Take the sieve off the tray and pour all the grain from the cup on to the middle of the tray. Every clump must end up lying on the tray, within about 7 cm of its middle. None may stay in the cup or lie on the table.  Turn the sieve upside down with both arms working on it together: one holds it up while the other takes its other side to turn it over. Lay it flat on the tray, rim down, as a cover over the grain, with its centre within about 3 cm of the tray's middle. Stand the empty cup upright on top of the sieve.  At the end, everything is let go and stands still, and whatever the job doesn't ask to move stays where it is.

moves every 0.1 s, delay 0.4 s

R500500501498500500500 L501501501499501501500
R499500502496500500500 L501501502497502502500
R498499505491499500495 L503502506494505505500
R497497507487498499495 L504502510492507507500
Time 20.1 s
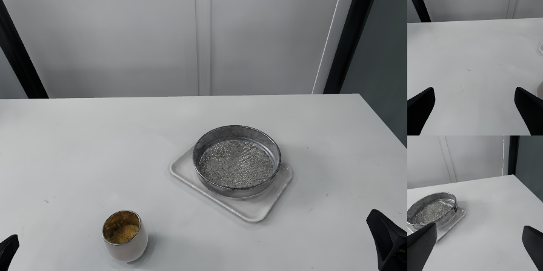C541 R566579298502524597599514494100 L418589298495545589600505503100

R496496512482498499492 L506499516493511511500
R495496515479497499494 L508497519494513513500
R494496520478497498493 L510498521496515515500
R493497522478496498495 L511499522498517516500
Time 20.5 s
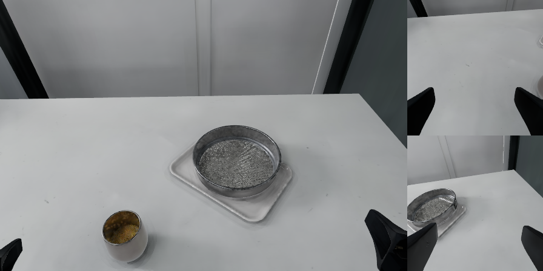C541 R565580299501533595599514494096 L419593298497552585600509498100

R491498527478496498492 L513500523501518516500
R490499530477496498494 L515500523502518516500
R490501535477497498492 L517501522503519514500
R488503538477496497495 L519502521504520513500
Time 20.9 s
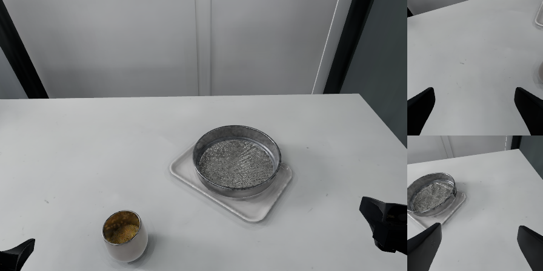C541 R563579305499555584599511493086 L422595303501560580595523481100

R487506540479497497492 L520503519504521509500
R487508540480497497494 L522504516503521506500
R490508533484498497500 L520504511502518502500
R491511532485498497495 L523506506500517499500
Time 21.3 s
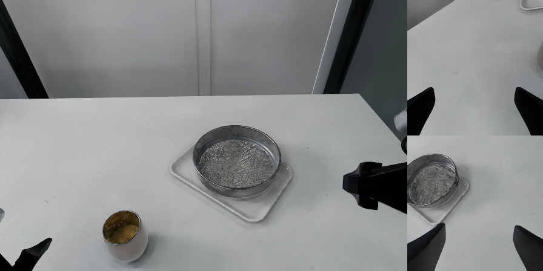C541 R560578315497575566599509495076 L426597308507561579584539462100

R490512534486498497495 L522507505499515497500
R489514535486498498500 L520507505499514496500
R488516535487497498494 L520506504499514494500
R488518535487497497495 L520504503499514493500
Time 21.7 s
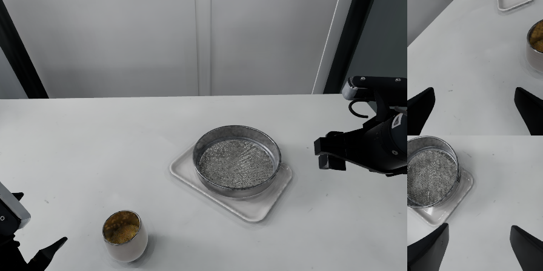C541 R556582327497587548600506496068 L432599312520560578570546446100

R487519535487498498500 L520503503499514493500
R486522533488498498494 L519503502498513491500
R486524532488498498494 L518504500497512490500
R486525531489498498500 L517503499496511489500
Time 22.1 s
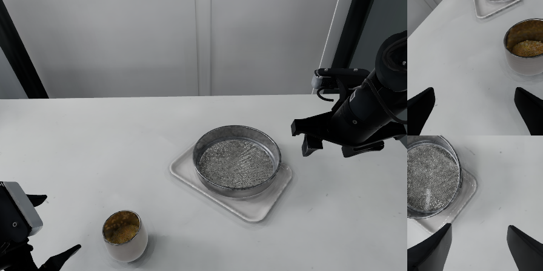C541 R552587340498594535600503498061 L438603312535561571563541434100

R488525527490498498500 L516503498496511489500
R489522522491498499500 L515502498495509489500
R491519518492498499500 L513502499496507489500
R493514513494499499500 L510501500496505491500
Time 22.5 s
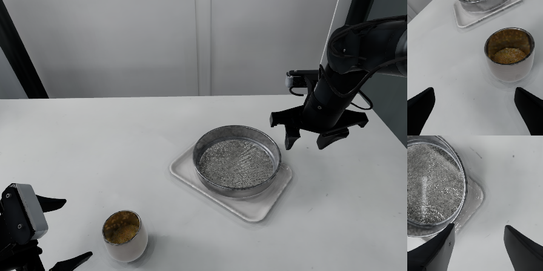C541 R548594351499598522600501500056 L443606310550561561557531423100

R494511509496499499495 L510501499496506489500
R495509507496499500495 L510501498495507488500
R495508506497499500500 L510501497495507488500
R496506504 L508500498496505491500
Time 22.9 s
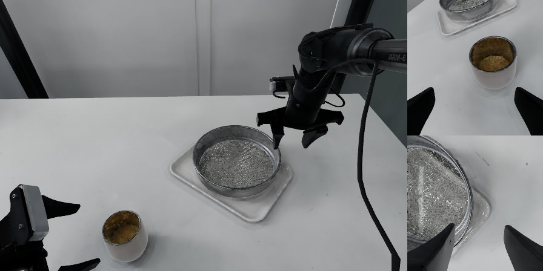C541 R545601358500599514600500501056 L448607309561559553552520417100

R498504502 L507500498496504492500
R498502500 L507500499496503491500
L507500498495504490500
L506500498496504491500
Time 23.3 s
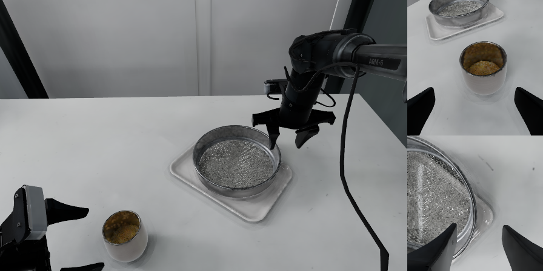C541 R544604360500599511600499502051 L451608307571555544547510412100

L505500499496503492500
L504499500498502494500
L502498502499500496500
L501498502
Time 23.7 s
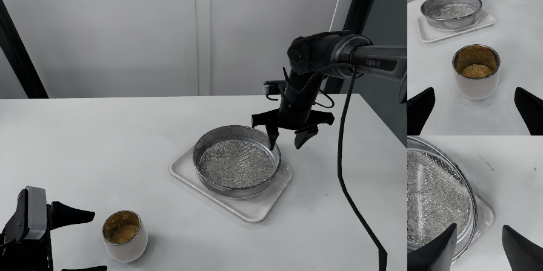C541 R544604361500599511600499502051 L453609306577551538544502410100

L500498502
L500498502
L500498502
L500498502
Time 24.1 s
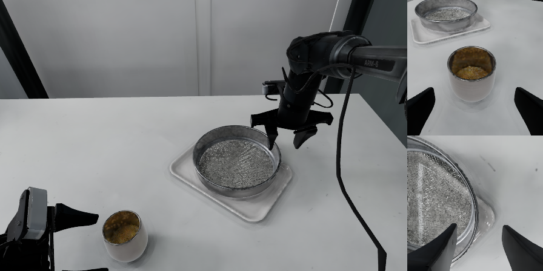C541 R543604361500599511600500502051 L454609306580549536542499409100

L500499502
hold
hold
hold
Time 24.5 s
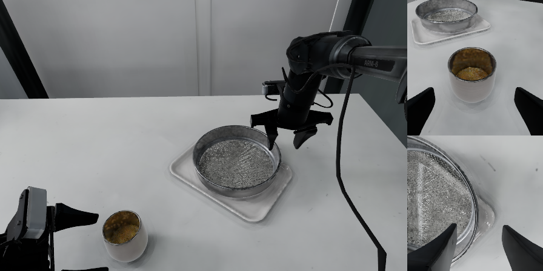C541 R543604361500599511600500502051 L454609306580548536542498409100

hold
R500502500499501500500 L502501501
R499504499498502500500 L504503502
R498510498496505500491 L509506505
R497515497495507499491 L513508508
R498519497495507499492 L516509511
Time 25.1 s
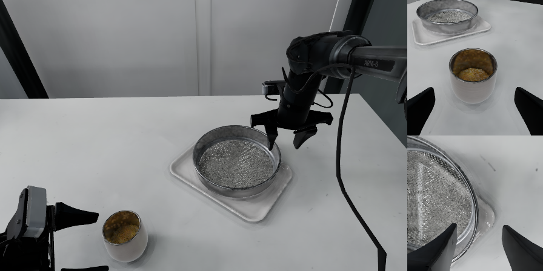C541 R543604361500599511600500502051 L454609306580547536542498409100

R499520497496505500500 L516509512
R500517498497504500500 L514509511
R500511499499503500500 L509506507
R501510499 L507504506
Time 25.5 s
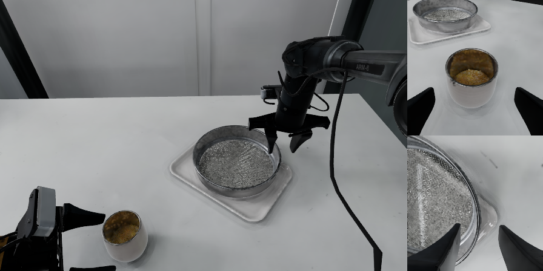C541 R542609360501600506600499498041 L457611307581548535542496409100

R501510500 L507504505
R501511500 L508504505
R501512500 L508504505
R501510500 L506503505
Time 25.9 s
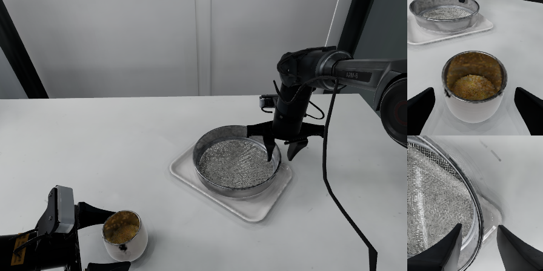C541 R542612359501600503600499496039 L461614310580548536543496410100

R501510500 L506503505
R501510499 L506503504
R501508499500502500462 L504502503501500501460
R501506499500502500462 L502501502501500501460
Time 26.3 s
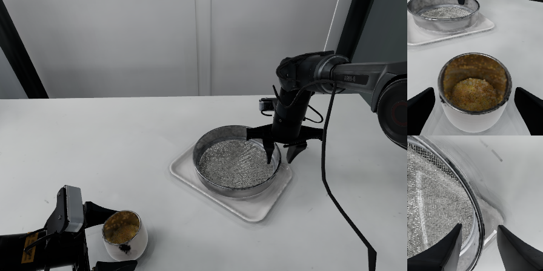C541 R542615360501600503600499496039 L463615311580548536543496410100

R501504499500501500477 L501501502501500501470
R501503499500501500495 L501501501501500501483
R501503499500501500495 L501501501501501501482
R501503499500501500495 L500501501501501501482
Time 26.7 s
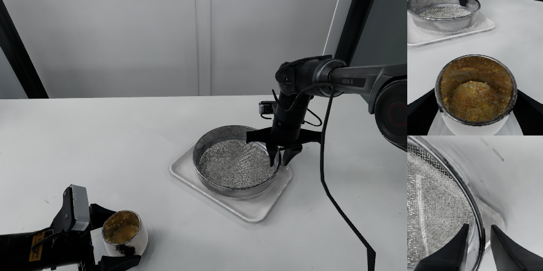C541 R542617359501600503600499495006 L465616312580548536543496410074

R501503499
R501503499
R501503499
R501502499
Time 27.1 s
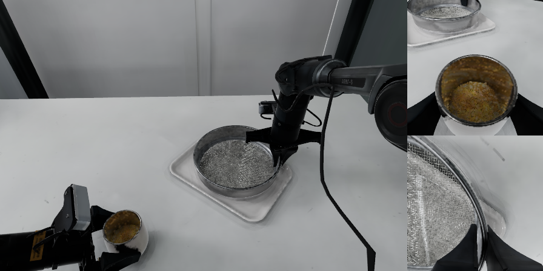C541 R542617359501600503600499495006 L465616312580548536543497410074

R501502500
R501502500
R501502500
hold
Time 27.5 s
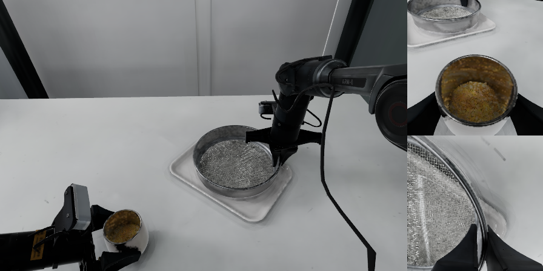C541 R542617359501600503600500495006 L465616312580548536543497410074

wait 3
R500497500 L500496499
R500492500502501499495 L500492499
R501480500505501499495 L502485502501501501490
R503469500508500498495 L506478505503503500490
R506457503514498497495 L513474513507507500490
R509447505519497496495 L520474520510511500490
R513446506522497495496 L525478526513514501490
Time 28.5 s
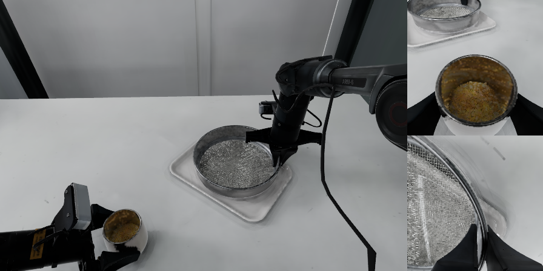C541 R542617359501600503600499492006 L464615313579550536542499409074

R514446507525497495496 L528482530515516502490
R509458508519498497496 L521486520511511501490
R509460508520497497496 L522489520511510501490
R510459507521496497496 L524491523512512502490
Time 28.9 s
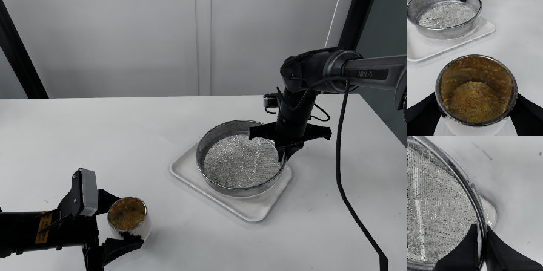C541 R545607358506598516600495493006 L468610319580551532532509406074

R508462506519497498496 L522491521510511501490
R509460508520497499496 L523490523512511502490
R510458508522496499496 L526491526513511502490
R509460507520496499496 L524491523512510502490
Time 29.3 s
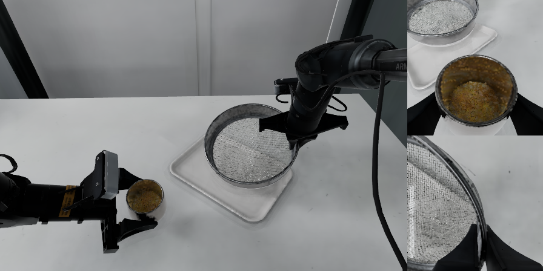C541 R550600358511593534599491493006 L475609328582550528518524405074

R511459508521496499496 L525491525512510502490
R514457508522497499496 L526491527513510503490
R513459508521497500496 L525491525512509502490
R514458508522496500496 L526491527513509502490
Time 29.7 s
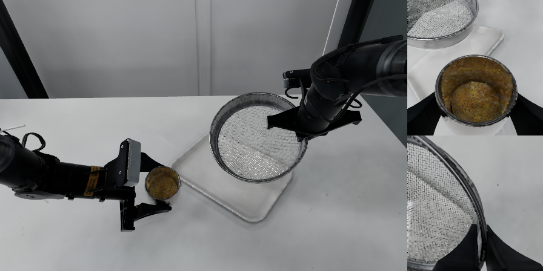C541 R552593358511586550599490495006 L481609337582551525505538408074

R514457509522496500496 L528491529514509502490
R514457508521496500496 L527492528513509502490
R514456508522496501496 L527492528514508503490
R514455508522495501496 L528492530515508503490
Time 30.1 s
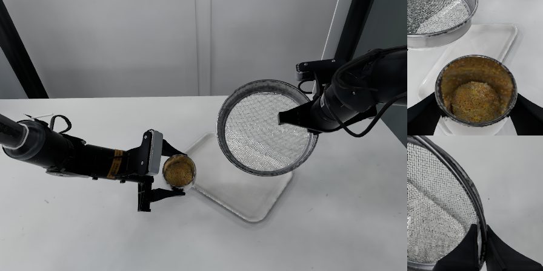C541 R557587359510576564599489496006 L488609346582552524493550414074

R514456508522495501496 L527492529514507503490
R514456508522494501496 L528492530515507502490
R514455508522493501496 L529492531515506502490
R513455507521492502496 L528492530515506502490
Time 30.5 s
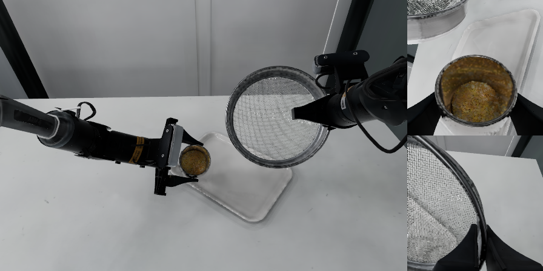C541 R562581360507564576600490498006 L496610357581553525482563424074

R513454507521490503496 L527492530515505502490
R512455506519488504496 L525491527514505501490
R510458505517489503496 L522491523512504501490
R509460506515488503496 L517490516509503500490
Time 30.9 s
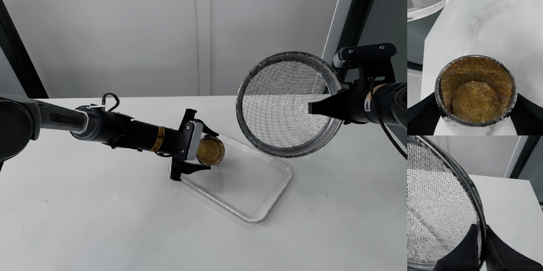C541 R567574362502550587600492502006 L505612368580553528474573437074

R509463507514488503496 L513489511506502499490
R509465508513488503496 L510488508504501498490
R507469507511491502496 L508487505503501498490
R506470507509493501496 L506487503
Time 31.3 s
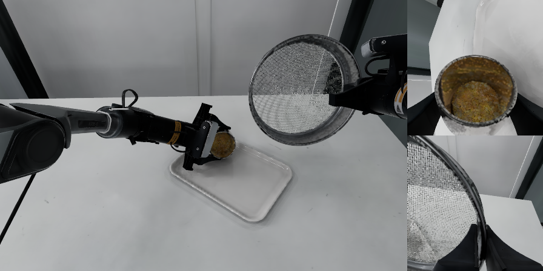C541 R571567364489537592599496514006 L511614377580552531468580449074

R506471508509493500496 L505487501
R507472508509493500496 L504487500
R507472508509493500496 L504488500
R505474506508495500496 L504488500
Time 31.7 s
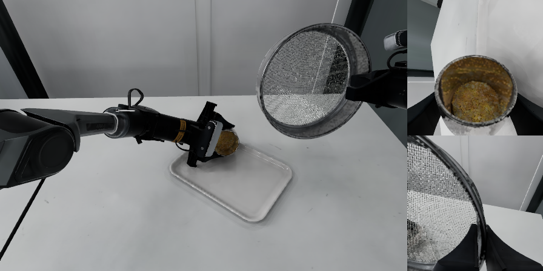C541 R573564365476530593597500525006 L513614379580551531467581452074

R504475505507496500496 L504488500
R505475506507496499496 L504489500
R505476505507497499496 L502491500
R504477504506499499496 L502492500
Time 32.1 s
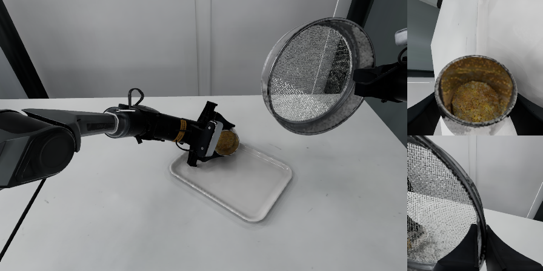C541 R574562367468526591594501533006 L513614379580551531467581452074

R504479503506500499496 L501494500
R504479503506501498496 L501497500
R504479503506501498496
R504479503506501498496
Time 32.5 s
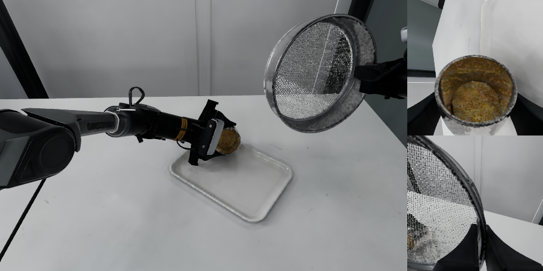C541 R574561368464525590593502537006 L514613379580550532468582452074

R504481502505501498496
R503485501504501499496
R501490500503500499496
R500494500
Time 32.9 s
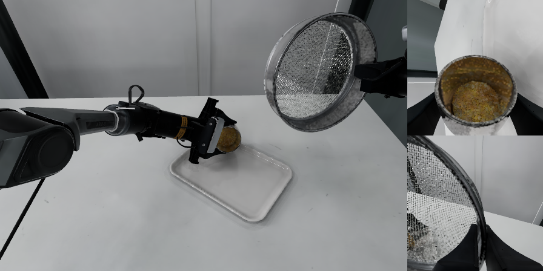C541 R574559368464524590593501537006 L514612379581550532468582453074

R500497500
hold
hold
hold
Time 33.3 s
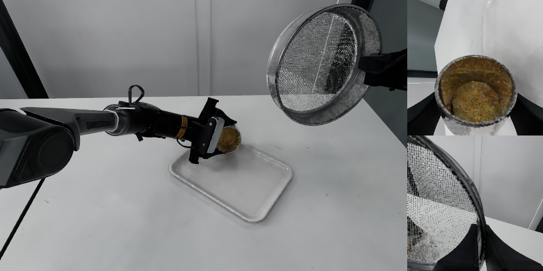C541 R575556368464521591593498537006 L514612379581550532468582453074

hold
L500500499502501501490
L501499499504502502490
L502498499509504504490
L504497498513506505490
L505495497517509507490
L505494498520510509490
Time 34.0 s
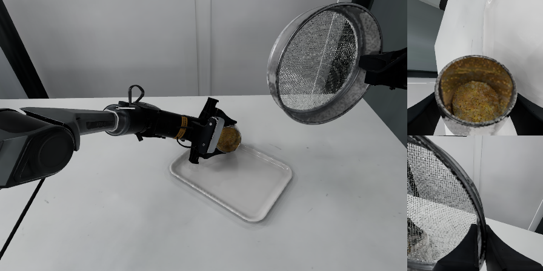C541 R575556368464521591593498537006 L514612379581550532468582454074

L504495498522510509490
L504496498523510510490
L504498497523511510490
L504501496522510510490
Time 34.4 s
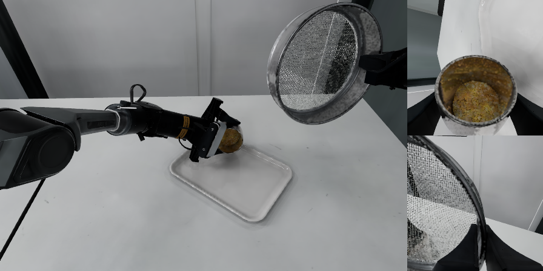C541 R575556368464521591593498537006 L516610378582549531460587470074

L503504495521510510490
L503505495520509510490
L502504495518508509490
L501503495516507508490
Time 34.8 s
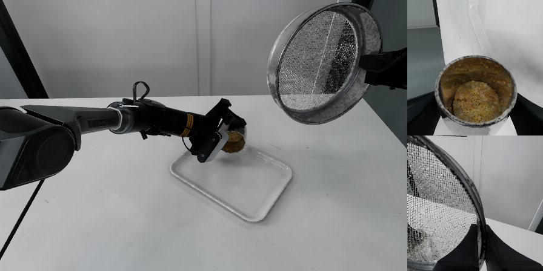C541 R575556368464521591593498537006 L518608378582548532450587499074

L501502496514506507490
L501501497513506506490
L501501497513505506490
L500500497513505506490
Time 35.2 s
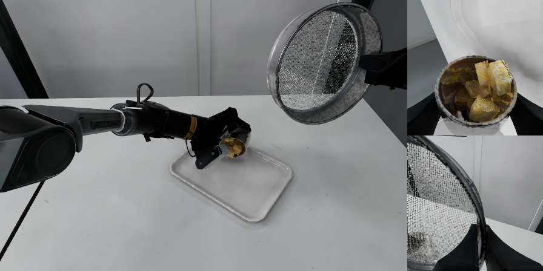C541 R575556368464521591593498537006 L520608376582548532444580522074

L500500498514505505490
L501499498514505504490
L501499498514505504490
L501498498513505504490
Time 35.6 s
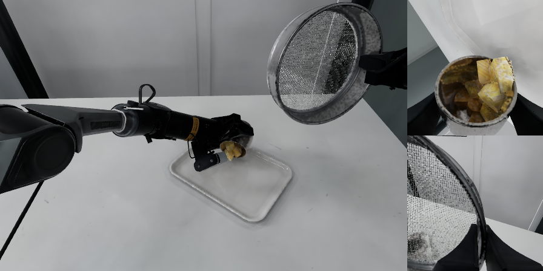C541 R575556368464521591593498537006 L521607375582548532443573538074

L501497498514505503490
L502497498514505503490
L502497496515506503490
L502497494516506503490
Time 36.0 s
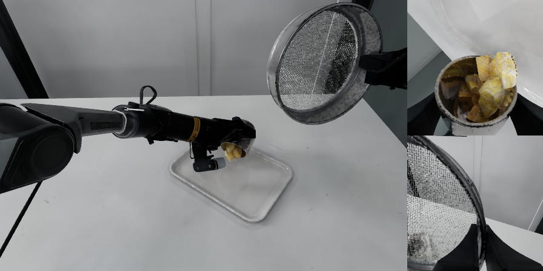C541 R575556368464521591593498537006 L522606374583545533444565552074

L502496492518507503490
L503495491519507503490
L503491491516507503490
L502488491513505503490
